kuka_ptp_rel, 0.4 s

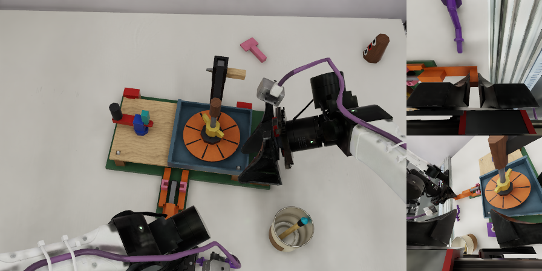R joints 12 97 65 -34 -65 -31, 294 -91 139, -3 93 -37, 84 -18 -51, 90. L joints -64 87 50 -40 7 33, 115 67 32, -3 -25 -97, -99 13 -1, 18. Camera -12 22 863, 44 -4 -90, -1 -100 4

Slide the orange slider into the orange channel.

R: GRIP(91.0)
L: PTP_REL {A1 1.90, A2 1.50, A3 1.48, A4 -0.21, A5 0.40, A6 1.90}
L: GRIP(0.0)
